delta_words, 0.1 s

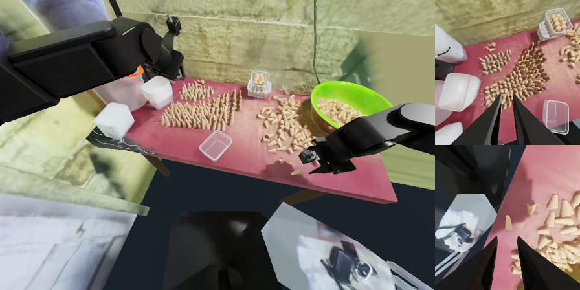R 290 408 163, -18 98 -3, -21 -1 98, 34. L -122 273 425, 27 82 50, 88 0 -47, 19. Base. Camera 465, 0 86 51, 100 0 0

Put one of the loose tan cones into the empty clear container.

R right 4 down 3 ccw 1 tipright 1 close 1 L right 0 tipaway 0 open 1 B500500500
